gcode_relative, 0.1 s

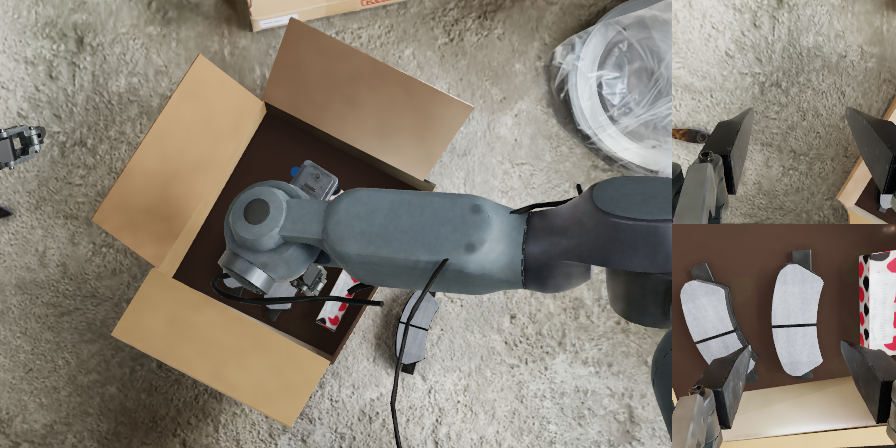R 326 72 69, 0 1 -100, -66 -75 -1, 61. L 503 347 223, 42 -20 -88, -6 -98 20, 60. Camera 136 38 1331, 19 -3 -98, -15 -99 0

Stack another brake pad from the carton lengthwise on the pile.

T1 G91 G1 X-0.1 Y-0.1 Z-11.2 A0.0 B0.0 C0.0 S63.3
T2 G91 G1 X0.0 Y0.0 Z0.0 A0.0 B0.0 C0.0 S60.2
